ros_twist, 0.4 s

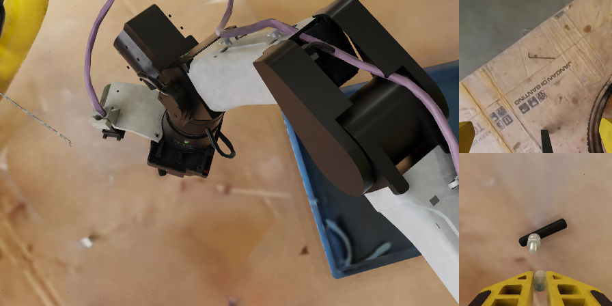R 314 -209 51, -5 -5 -100, 96 -28 -3, 9. L 275 503 658, 45 -1 -89, 1 -100 2, 94. Camera -9 2 1289, 25 -21 -95, -2 -98 21

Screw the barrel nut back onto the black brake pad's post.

right_twist: {linear: {x: -0.015, y: -0.004, z: -0.026}, angular: {x: 0.01, y: 0.00, z: 0.23}}
right_gripper: {position: 0.000}
left_twist: {linear: {x: 0.000, y: 0.000, z: 0.000}, angular: {x: 0.00, y: 0.00, z: 0.00}}
left_gripper: {position: 0.094}
